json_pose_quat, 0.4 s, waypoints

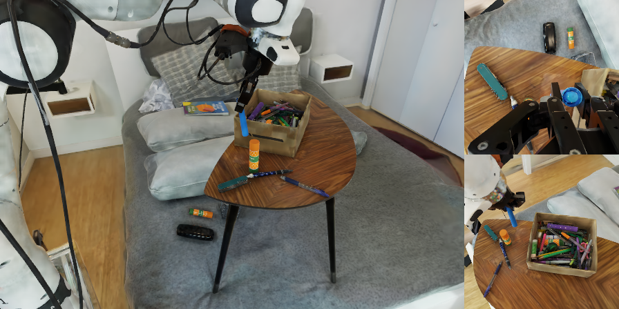R 586 55 192, -19 29 -94, 70 71 8, 17. Camera 146 -535 557, 46 67 -58, 81 -58 -2
{"arm": {"position": [0.586, 0.055, 0.192], "rotation": [0.144, -0.364, -0.914, -0.102], "gripper": 0.017}}

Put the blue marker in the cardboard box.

{"arm": {"position": [0.632, 0.066, 0.230], "rotation": [0.005, -0.240, -0.967, -0.079], "gripper": 0.000}}
